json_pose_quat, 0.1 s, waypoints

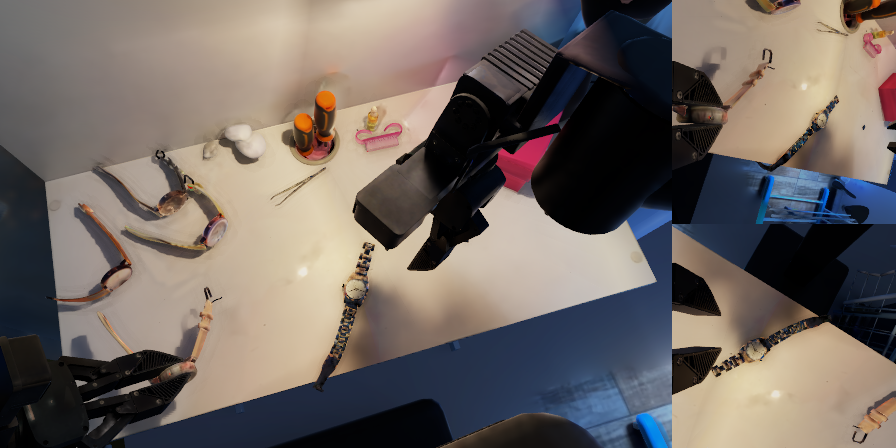R 313 -113 120, -15 23 -96, 88 48 -2, 29. L 253 181 72, 13 -71 -70, -96 -28 11, 16. Camera 163 13 698, 33 -9 -94, -27 -96 0
{"right": {"position": [0.313, -0.113, 0.120], "rotation": [0.123, -0.506, -0.851, -0.059], "gripper": 0.029}, "left": {"position": [0.253, 0.181, 0.072], "rotation": [0.271, 0.748, -0.537, 0.280], "gripper": 0.016}}

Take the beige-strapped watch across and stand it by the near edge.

{"right": {"position": [0.312, -0.108, 0.122], "rotation": [0.133, -0.496, -0.856, -0.048], "gripper": 0.030}, "left": {"position": [0.253, 0.179, 0.080], "rotation": [0.271, 0.747, -0.538, 0.282], "gripper": 0.000}}
